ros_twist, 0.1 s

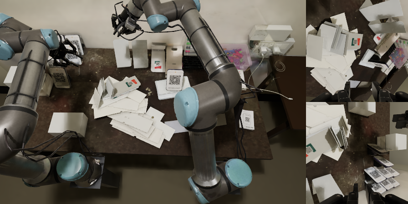R 628 211 386, 5 60 -80, 2 80 60, 17. L 468 387 355, 1 -71 -71, 63 -54 55, 42. Camera -107 -8 1055, 46 3 -89, 4 -100 -1

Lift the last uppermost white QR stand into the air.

right_twist: {linear: {x: 0.000, y: 0.000, z: 0.000}, angular: {x: 0.00, y: 0.00, z: 0.00}}
right_gripper: {position: 0.017}
left_twist: {linear: {x: -0.034, y: 0.000, z: -0.004}, angular: {x: 0.03, y: -0.09, z: -0.10}}
left_gripper: {position: 0.041}
